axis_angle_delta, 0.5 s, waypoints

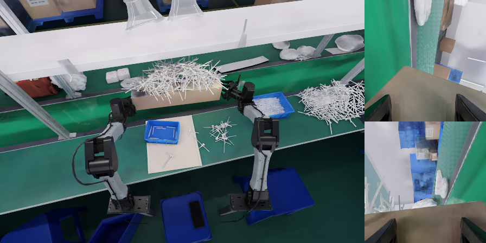R 631 -210 184, 70 70 -10, -9 -5 -99, 55. L 539 330 160, 91 -10 -40, 41 15 90, 55. Camera -102 36 963, 53 -1 -85, -2 -100 0

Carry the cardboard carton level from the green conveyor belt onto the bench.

right position: -14.3 14.4 5.6; rotation: 0.21 -0.29 0.94 6.6; gripper: 5.4
left position: -12.3 4.1 5.1; rotation: 0.04 -0.32 -0.95 5.5; gripper: 5.5
